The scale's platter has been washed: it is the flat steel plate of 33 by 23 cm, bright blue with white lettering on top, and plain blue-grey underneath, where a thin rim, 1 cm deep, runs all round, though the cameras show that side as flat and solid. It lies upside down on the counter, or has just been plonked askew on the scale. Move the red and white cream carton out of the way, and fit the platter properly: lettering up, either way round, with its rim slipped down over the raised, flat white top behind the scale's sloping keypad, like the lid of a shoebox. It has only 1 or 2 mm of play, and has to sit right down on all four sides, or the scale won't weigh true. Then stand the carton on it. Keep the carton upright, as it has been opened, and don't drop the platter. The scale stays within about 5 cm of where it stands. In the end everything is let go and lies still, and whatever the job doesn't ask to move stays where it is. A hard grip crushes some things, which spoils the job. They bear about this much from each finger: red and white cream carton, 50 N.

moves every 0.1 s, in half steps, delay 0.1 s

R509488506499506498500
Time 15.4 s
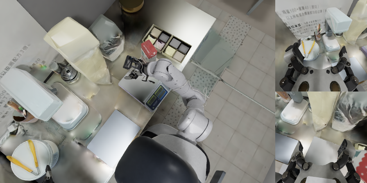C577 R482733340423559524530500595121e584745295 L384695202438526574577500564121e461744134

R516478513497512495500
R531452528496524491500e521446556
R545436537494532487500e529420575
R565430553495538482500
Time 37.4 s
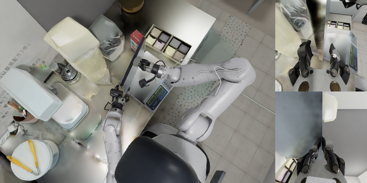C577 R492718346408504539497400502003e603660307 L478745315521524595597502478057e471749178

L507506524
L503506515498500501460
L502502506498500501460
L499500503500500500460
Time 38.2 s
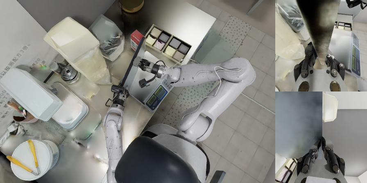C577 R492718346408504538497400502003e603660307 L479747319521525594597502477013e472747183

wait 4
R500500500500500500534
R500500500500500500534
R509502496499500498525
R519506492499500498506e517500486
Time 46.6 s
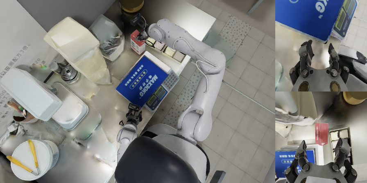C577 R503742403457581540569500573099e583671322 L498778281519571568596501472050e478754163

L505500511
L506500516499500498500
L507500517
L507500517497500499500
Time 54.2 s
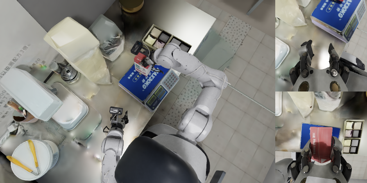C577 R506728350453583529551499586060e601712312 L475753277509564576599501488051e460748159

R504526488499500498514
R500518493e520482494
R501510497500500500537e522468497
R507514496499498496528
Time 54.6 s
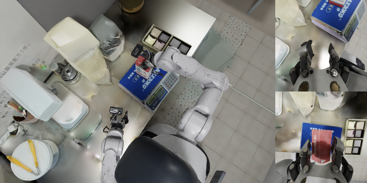C577 R505730349451582529551500586077e603713310 L475753277509564576599501488051e460748159

R506514494499498496517
R503510493
R501508494
R502508496
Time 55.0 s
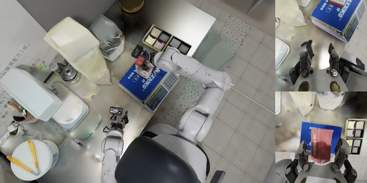C577 R506731349452583529551499586100e604710310 L475753277509564576599501488051e460748159

R502506496
R501506497
R501504497
hold
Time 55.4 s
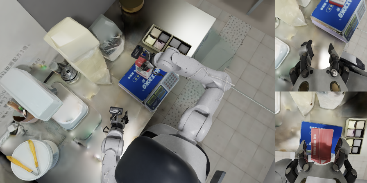C577 R506732349453583529551499586100e604710310 L475753277509564576599501488051e460748159

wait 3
R503490498
R509480496
R516456492501500502516
R520440487501500502516e509474503
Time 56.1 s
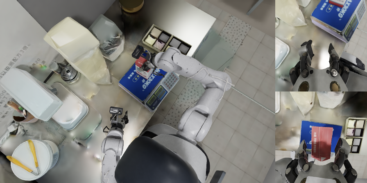C577 R508729348454584528551499586103e605709310 L475753277509564576599501488051e460748159

R525424498501500502515e521444503
R536422510502500499507
R539434529
R538450542
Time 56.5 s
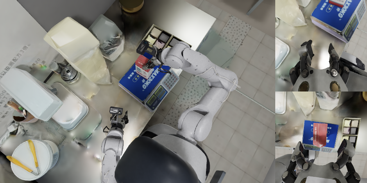C577 R514712348452583529550499587120e608701310 L475753277509564576599501488051e460748159

R531474542
R522488536
R511496519
R504496507
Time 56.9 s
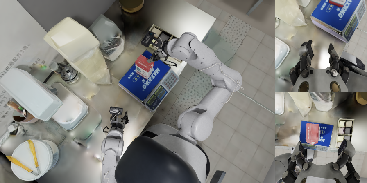C577 R519709355452583529550499586120e610698309 L475753277509564576599501488051e460748159

R503496501
R503496501
hold
hold
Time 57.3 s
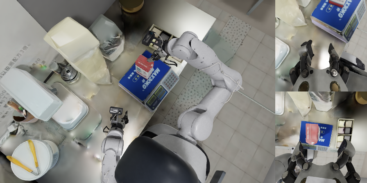C577 R519709355452582529551499586120e610698309 L475753277509564576599501488051e460748159

hold
hold
hold
hold
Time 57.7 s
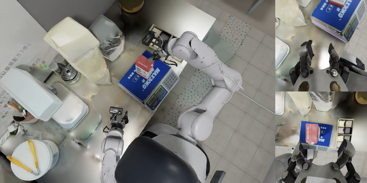C577 R519709355452582529551499586120e610698309 L475753277509564576599501488051e460748159

hold
hold
hold
hold
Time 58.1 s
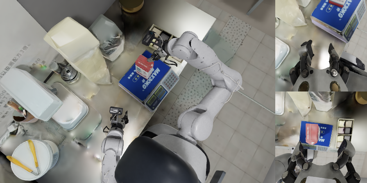C577 R519709355452582529551499586120e610698309 L475753277509564576599501488051e460748159

done
